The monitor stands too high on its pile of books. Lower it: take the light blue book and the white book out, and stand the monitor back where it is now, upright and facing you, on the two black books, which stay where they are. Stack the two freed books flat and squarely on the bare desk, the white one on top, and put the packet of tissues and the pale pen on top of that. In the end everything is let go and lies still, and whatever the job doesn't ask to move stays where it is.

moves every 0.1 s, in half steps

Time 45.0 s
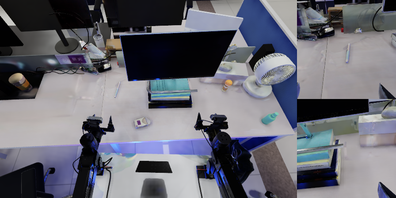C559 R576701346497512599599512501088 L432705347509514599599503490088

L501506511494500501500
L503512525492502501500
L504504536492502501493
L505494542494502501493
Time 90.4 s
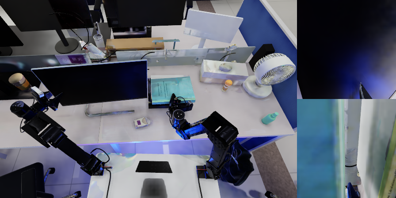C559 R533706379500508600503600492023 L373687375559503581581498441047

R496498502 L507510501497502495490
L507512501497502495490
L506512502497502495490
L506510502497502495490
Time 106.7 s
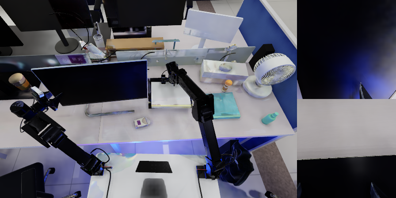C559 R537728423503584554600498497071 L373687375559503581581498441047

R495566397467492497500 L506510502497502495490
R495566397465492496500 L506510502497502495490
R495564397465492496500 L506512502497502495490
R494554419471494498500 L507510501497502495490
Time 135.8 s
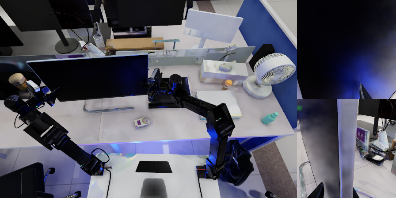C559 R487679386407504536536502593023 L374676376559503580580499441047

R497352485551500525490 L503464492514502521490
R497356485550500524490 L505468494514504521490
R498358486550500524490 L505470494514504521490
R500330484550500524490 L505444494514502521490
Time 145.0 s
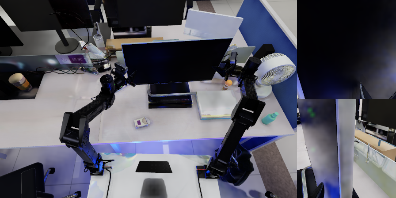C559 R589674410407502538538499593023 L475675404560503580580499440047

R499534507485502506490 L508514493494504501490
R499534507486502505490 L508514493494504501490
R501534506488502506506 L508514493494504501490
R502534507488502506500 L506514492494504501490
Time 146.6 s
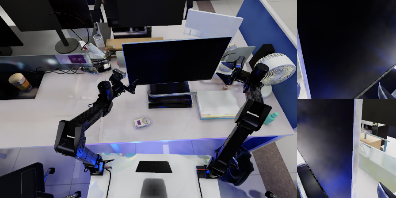C559 R598675405415503553553501585087 L473680394560508579580493440087

R524520466495520503500 L457480487516484505500
R499522446495514503500 L453486486516484505500
R497520462493508502500 L462484496516486505500
R494524462494508501500 L466488504512492507500
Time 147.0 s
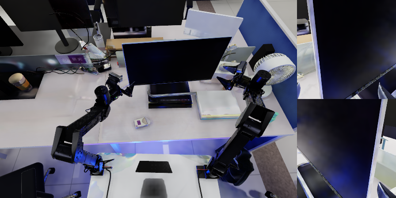C559 R597675397418503557557500582087 L468680391557506582582494444087

R485534450490508503500 L467492507510494510500
R483530446492506501500 L468496505507496511500
R482530445493506499500 L468508508504500511495
R480534441492506501500 L465516513503502512495
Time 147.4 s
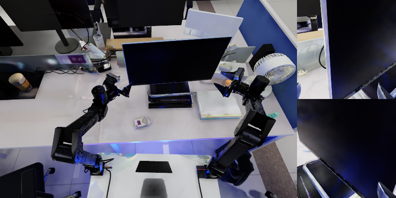C559 R590676386418505558558499582087 L464682391557509581582494443085

R485534450492506501500 L469516514503502512500
R484532449492506501500 L469516514505502514495
R479534443490506503500 L465514516505502514500
R481532450490504503500 L468512515505502514500
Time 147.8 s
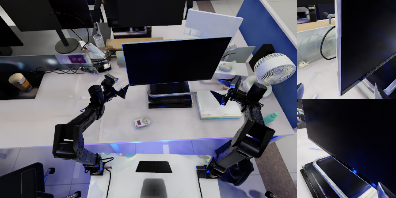C559 R584677375419506558558498581087 L460688392560515579580495440079

R475534457490504500500 L466516517505504514500
R463540456488504499500 L461522518503504515500
R475536470488504499500 L468514515505502514500
R484532488487502500500 L469514514505504514493
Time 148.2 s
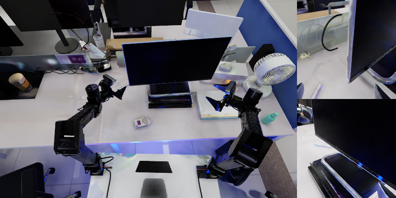C559 R578679368419509557557496582087 L456693393561521576578495438079

R488534496484500498500 L464520517503506515493
R464538507481494492500 L457530520500504516493
R448548518476490489500 L459530516500506516500
R462548516477494490500 L469516514505504514500
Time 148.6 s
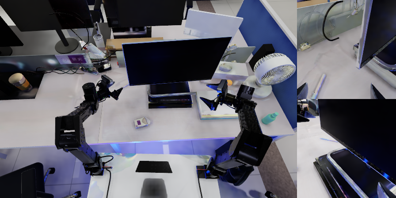C559 R569682370416518551552498586087 L451700395564528572575495435070

R465548518477494490500 L472512513506504512500
R455550525477492487500 L472512513506504512500
R441554530475490486500 L468516515506504512500
R468546518479496491500 L476508512507502511500
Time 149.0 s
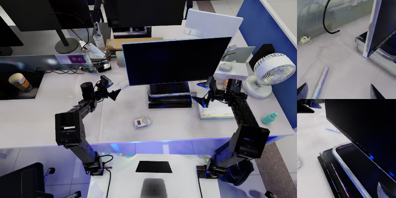C559 R558686374414529543544499590087 L448705395565532569574495433069

R469546514480496490500 L476506512507504511493
R456550511480490484500 L473508515506504512493
R446552511479488481500 L469514514506504512500
R448556505480488480500 L470514512506504512500
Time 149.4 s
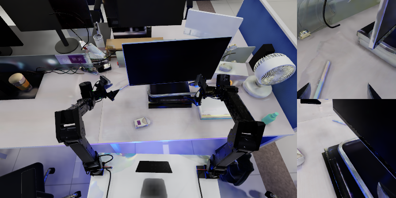C559 R548690376415540534536499593087 L445708396566536566572495431063

R445558502479488478500 L470514512506504512500
R446558501480488480500 L472512513506504512500
R447558497482488478500 L472514513504504511495
R445558492483486476500 L472514513504506511495
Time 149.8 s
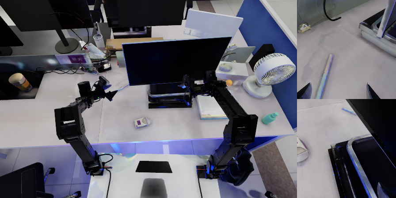C559 R535695377418553522526500597087 L442712397567540563570495429060

R452554490483488476500 L473510512507506511500
R454554484484486475500 L474512510507506511500
R450556479485484473500 L473514512506504512500
R459554478487486477500 L474512510504504511500
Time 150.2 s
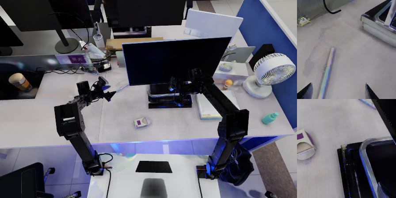C559 R523699374424564511514499599087 L439716398567543560568495427059

R459554475488486476500 L473510512504504511495
R457556477488484473500 L470512512505506509495
R460554476488486476500 L474512510505504509500
R463554469490486474500 L473514509505506509500
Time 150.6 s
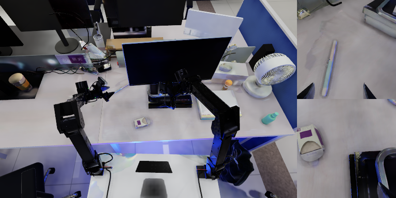C559 R513704370432573502501498600087 L437719399568546557567494426054

R460552466492482471500 L473514512506506512500
R469548471491486475500 L474510510505504509500
R473550463493484474500 L475512509505504509495
R471552462495482471500 L470514512504506511495
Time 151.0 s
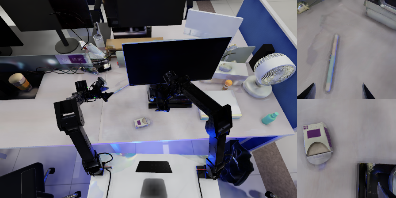C559 R503707364442581496488497599087 L434722400568549555565494424051

R477546467494486475500 L473512509505506509500
R483546466494488475500 L477510507505504509500
R490544474496490476500 L478506508507504508500
R487544472494488478500 L477506510507504508500
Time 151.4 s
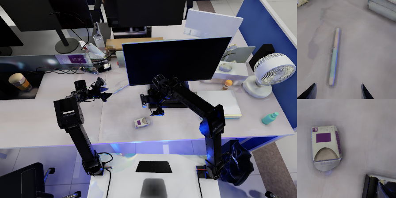C559 R496710358452587492477496597087 L432725400568552552564494423050

R493542474493490479500 L477506510507504508500
R505536487492496484500 L481502508508504506500
R507534488494498485500 L481500508508504506500
R506534489494498485500 L481500508508502506500
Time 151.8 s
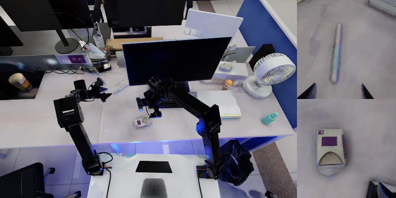C559 R493712356457590491472496596087 L431726401568553551563493423050

R503536487494496485500 L482500506508502506500
R505536487493498487500 L482502506507504508500
R507534488494498485500 L481502508507504508500
R506534489494498485500 L481502508507502508500
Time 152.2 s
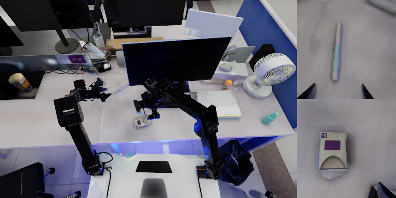C559 R491713354460591490468496595087 L431727401568554549562493422050

R506534489493498487500 L481502508508502506500
R513532493491500488500 L481500508508502506500
R517530498493502489500 L482500506508502506500
R518530499493504489500 L484496508508502506500
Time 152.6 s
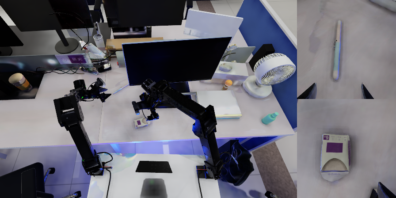C559 R490713353462592489466497594087 L430728401568554549562493422050

R517530498493504489500 L484496508508500506500
R517530498492504491500 L485496506509500507500
R517528498492504491500 L485496506509500507500
R514522498493502492500 L488498506508500506500
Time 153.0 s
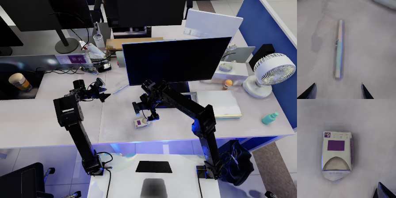C559 R491716353464593488466499594087 L429728401568554550562495421050

R508514499497502495500 L491496505505500504500
R506506499 L495496503
L496498502
hold
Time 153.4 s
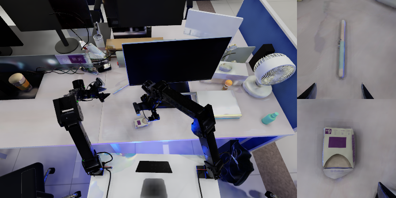C559 R492717353466593487467501594087 L428728402567554551562497421050

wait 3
R494522498 L513512510
R487544495500502500500 L525526520
R477564494502504501500 L538542530
R469570494502504501500 L541550532498498499500
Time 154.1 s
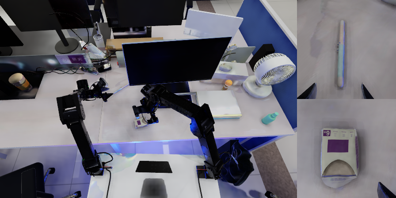C559 R491724351466593487468502595087 L432731404567555550561498421050

R474556497 L530538526
R477548500502504504500 L523532523
R478546498 L521532522
R477550497502502501488 L522538517
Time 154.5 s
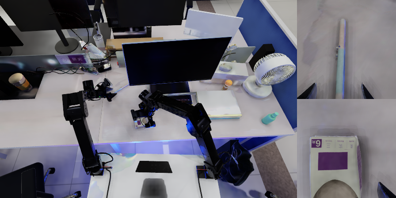C559 R487736350466593488471502596085 L438739409566555551562498421050

R477548497502500501488 L519538515
R486528499502500501460 L510524510500498500460
R492510501502500501460 L502514504500496500460
R495500503502500501473 L502514497496498499465
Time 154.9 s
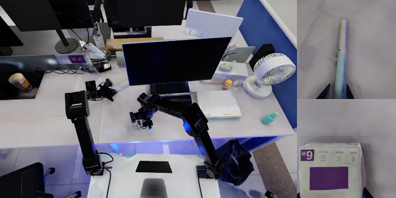C559 R485740350466593488471502596046 L439741411566553552562500422013

R496498502502500501490 L501514496496498499485
R496498502502500501491 L502514494494498501491
R496498502502500501491 L502514494494498501491
R496500502 L501514496494498501491
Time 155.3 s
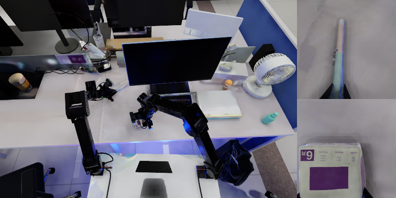C559 R485740350466593488471502596046 L439741411566553553562500422010

R497480500 L499494494
R497460500 L499474494
R498438499 L499462482497502500491
R501422498 L501450473501508498491
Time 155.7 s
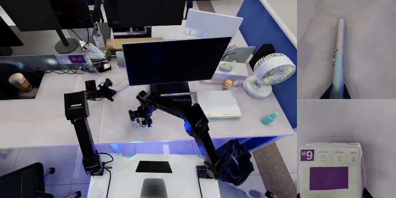C559 R484733350465593489471501596046 L439739409565556551563497422010

R502424497 L500446454504518498491
R504432495 L502448438505526497491
R505460494 L505454432507530495491
R505482494 L507458439507526495491
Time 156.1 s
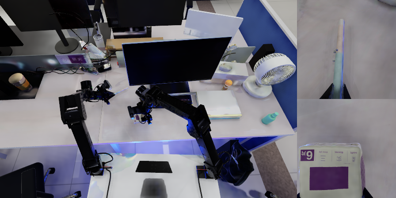C559 R484724350465593489471501596046 L438733398571557542553496415010

R504494495 L508466458507520495491
R502494497 L507468465507516495491
R501494498 L507468468507516495491
R501496498 L505466471508514493491
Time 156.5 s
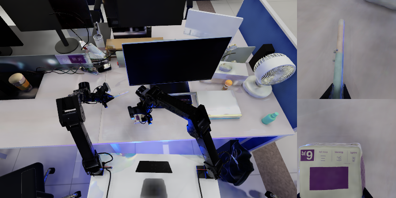C559 R485724350466593488471501596046 L438730391574557536546496411010

R501496498 L506468477508512493491
R500496500 L505472487508508493491
L507474488505508494491
L507474488505508494491
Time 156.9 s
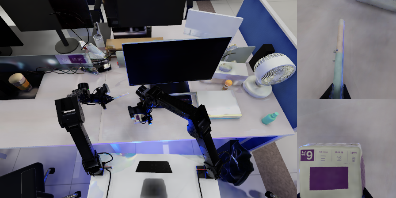C559 R485723350466593489471501596046 L438729388575557532542496409010

L505472487506508492491
L504470488508508493491
L504470488508508493491
L505472494508506493491
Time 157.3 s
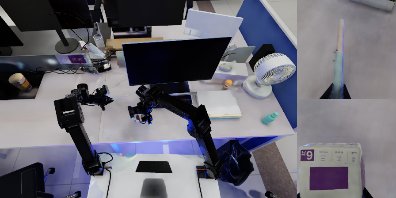C559 R485723350466593489471501596046 L438728385576557530539496408010

L504474501508504493491
L506476505508502493491
L506476505508502493491
L506476505508502493491
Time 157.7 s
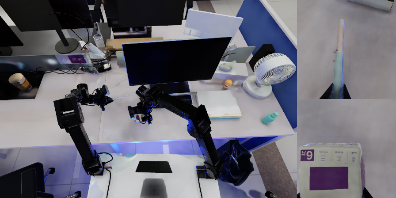C559 R485723350466593489471501596046 L438727385577557529538496408010

L506478505506502492491
L505482504505500494491
L502490501
L500494500
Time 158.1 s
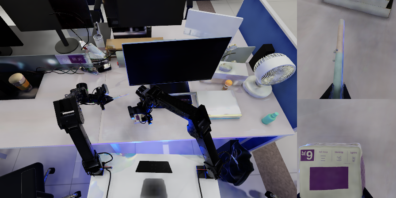C559 R485723350466593489471501596046 L439725385578554531538498407010

hold
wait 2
R524494498500510500490 L507496488
R546490500500522500490 L517492475
R562482505502534501490 L527488463502496501491
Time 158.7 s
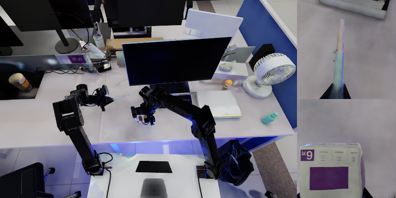C559 R490722348465593490479503598046 L441724382579553531539497408010

R570480511503540502490 L532486456
R547486509504528501490 L522490472
R547488509504528501490 L522492469499494502491
R558488504502532501490 L529492454498492503491
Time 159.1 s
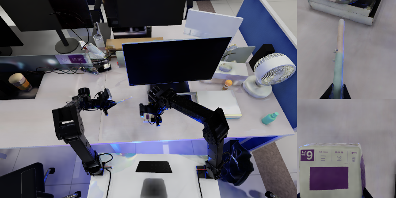C559 R501720348464593497498502600046 L447721373578552533541498409010

R549488508503528500490 L523492464499494504491
R550486511503530500490 L523492467499494504491
R559488506503534500490 L526494457499494504491
R551490507503528500490 L522494466499496504491
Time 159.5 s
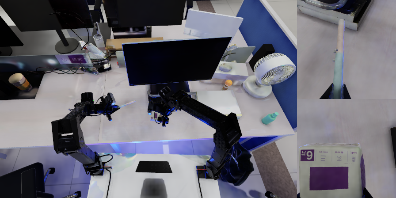C559 R512717349464593505517502598046 L452718365578552535542498409010

R551488509503528500490 L525494468499494504491
R561488507502532501490 L534494460499492504491
R552488508503526500490 L528494471499494504491
R551490509503528500490 L528496477499492504491
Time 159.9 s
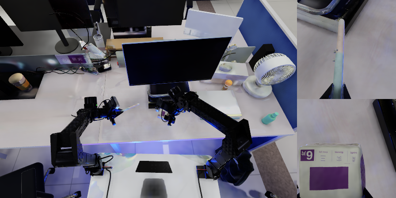C559 R522714349465593511534501594046 L459715358577553536544498410010

R562492505501532498490 L539498472499490504491
R552490508501528498490 L530496481500492503491
R554492509501528498490 L530496491500492503491
R563494507501532498490 L541498486499492504491
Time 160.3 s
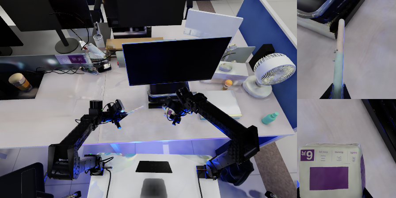C559 R532713349468593518550501587046 L466714352576553538546498411010

R557494509501528498490 L535498492500492503491
R555496510501528498490 L534500499500490503491
R566498513498532499490 L543502500500490503491
R559498513500528497490 L535500504502492504491
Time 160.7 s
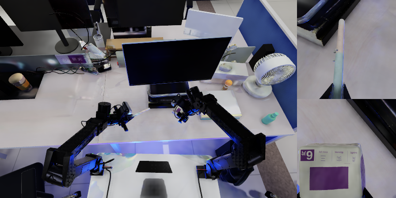C559 R544711351472593523566501575046 L475714349575554538546497412010

R557500514501524498490 L531500509502492504491
R566502516501526498490 L538500510502492504491
R572500518501528498490 L543498510503492502491
R570502521501526498490 L543496516504492501491
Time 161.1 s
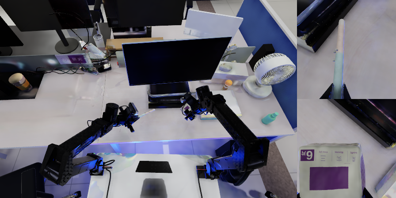C559 R556711354477593528577500563046 L483714348574555538547497412010

R573504524500526500490 L546496519504492501491
R576506526500526500490 L549496518504492501491
R546506519500514500490 L529494518504492501491
R543504523501514498490 L529494518504490501491
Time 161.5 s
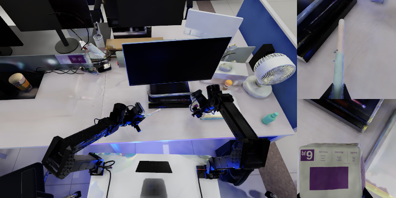C559 R568712356481593530586501551046 L491714348574555538548497412010

R554506532503518500490 L540496516506492502491
R573508537503522500490 L550496517506492502491
R547506527503514500490 L529494518504492501491
R545504527503514500490 L529492518506492499491
